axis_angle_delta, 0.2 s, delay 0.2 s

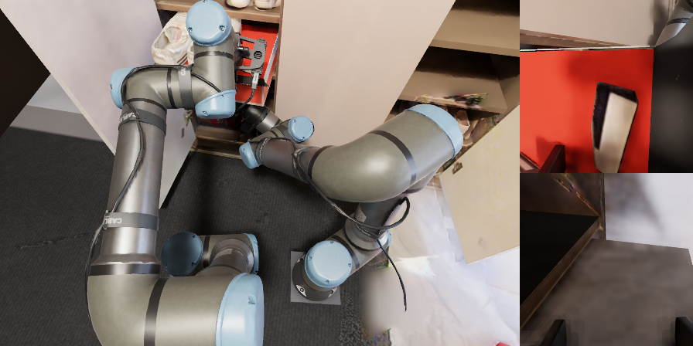R 497 149 508, 36 82 44, -92 40 1, 87. L 447 82 600, 54 -8 -84, -83 11 -55, 88. Camera -185 -16 1156, 50 2 -87, 7 -100 1

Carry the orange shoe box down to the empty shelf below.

right position: -4.0 1.5 0.2; rotation: 0.55 -0.57 0.61 1.0; gripper: 8.8
left position: -4.0 1.6 -0.5; rotation: 0.77 0.49 0.41 0.8; gripper: 8.7
